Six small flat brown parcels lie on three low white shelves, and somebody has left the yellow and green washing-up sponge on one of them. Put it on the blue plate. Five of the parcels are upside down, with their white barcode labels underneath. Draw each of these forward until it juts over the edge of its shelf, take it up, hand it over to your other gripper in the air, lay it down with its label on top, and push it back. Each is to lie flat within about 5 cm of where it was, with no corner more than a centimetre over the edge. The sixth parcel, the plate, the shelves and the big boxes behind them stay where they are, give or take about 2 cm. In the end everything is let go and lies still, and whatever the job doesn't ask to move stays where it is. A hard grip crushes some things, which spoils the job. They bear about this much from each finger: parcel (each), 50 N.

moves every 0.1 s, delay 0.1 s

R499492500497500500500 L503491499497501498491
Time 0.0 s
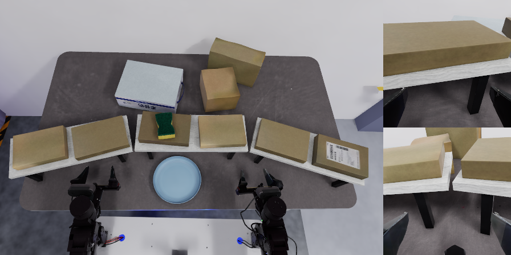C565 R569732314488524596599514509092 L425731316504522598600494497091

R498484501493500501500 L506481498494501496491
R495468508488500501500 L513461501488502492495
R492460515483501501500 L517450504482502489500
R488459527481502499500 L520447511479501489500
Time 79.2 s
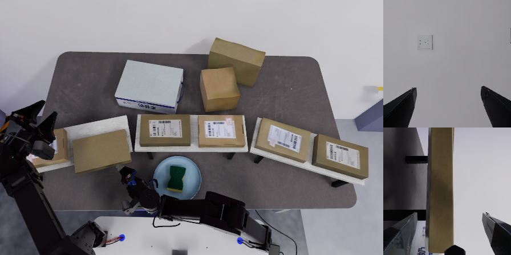C565 R444726313428504570499400504073 L402667344538501593499600499072

L502502499
L502502499
L502502499
hold
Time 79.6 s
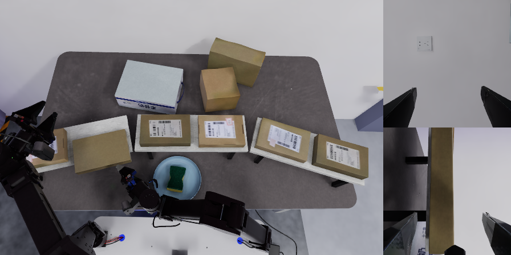C565 R444726313428503569499400504073 L402667344538502592499600499072

hold
hold
hold
R496501504
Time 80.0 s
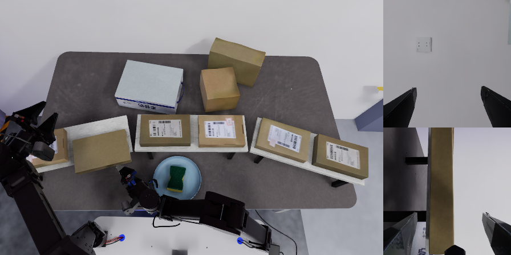C565 R444726313428503569499400504073 L402668344539502592499600498072

R492501507
R484501515500499500500
R479501522
R478503523501499499500
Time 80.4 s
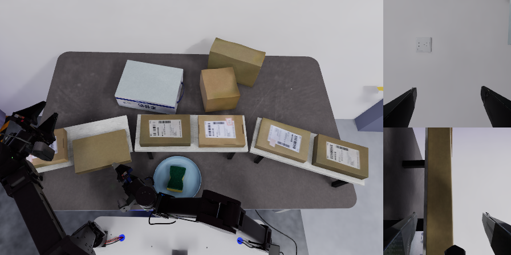C565 R439726316427502568501400504073 L402667344539502592499600498072

R480504522
R487504515501500498460
R493502507501499498460
R497501503501499498460
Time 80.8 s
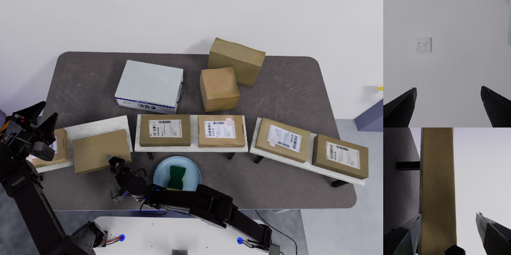C565 R432726323427502568501400504049 L402667344539502592499600498072

R499499503501500499480
R501489502501501500490
R501481502500501500491
R509460503496499504491
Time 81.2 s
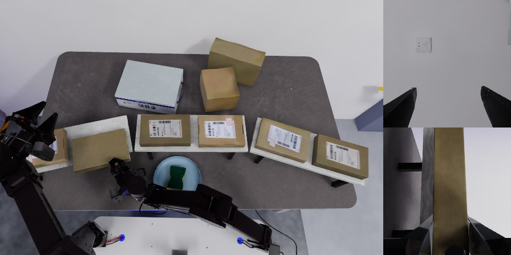C565 R432726323426503568499400504029 L402667344539502592499600498072

R516441504492498509491
R528430508481496520490
R537433510472494526490
R546444512461491531490 L504501500500501500500
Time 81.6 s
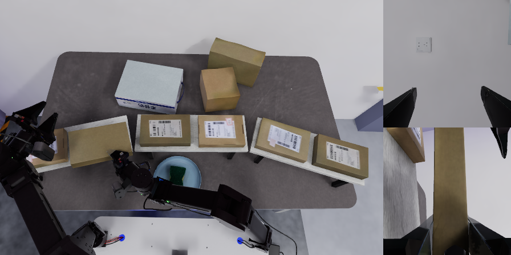C565 R439706324423502564514403520029 L402667344539502592499600498072

R550449510454490534490 L508502500500502500500
R551459505448489535490 L530508499500509500500
R551467501444488535490 L549514498500515500500
R550478497442488534490 L563517492500519500500
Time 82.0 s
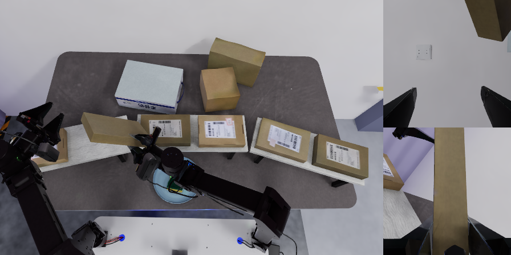C565 R459688329416502554543443570029 L410669343546502589499600498072

R549484495441489532490 L568518487500521500500
R547490492440490530490 L569520480500522500500
R546495490439489529490 L567521476500522500500
R544500488438490526490 L564521470500523500500
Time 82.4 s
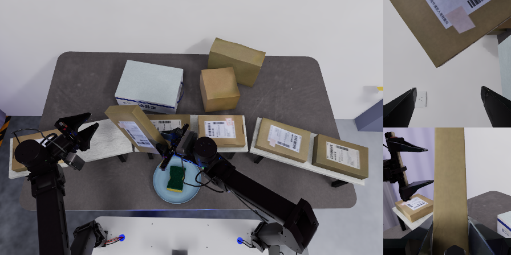C565 R478684327409503542541525588029 L437676337569502572499600498072

R543503487438490525490 L561521465500523500500
R541506485438490523490 L557522459501523500500
R540508485439491521490 L554522456501523500500
R531505486451492516490 L541518463501519500500
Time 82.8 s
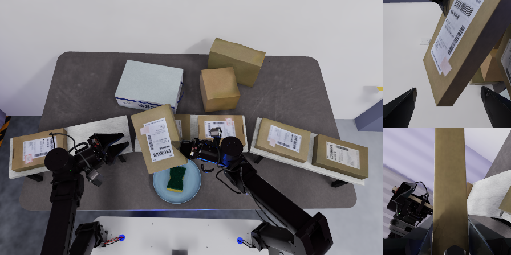C565 R495688323404504529516590540029 L460684322588502547498600499072

R522502488464494512490 L528514471500514500500
R512497492482497507490 L513507484500507500500
R505494496495499504490 L505503494
R502492499 L501502499
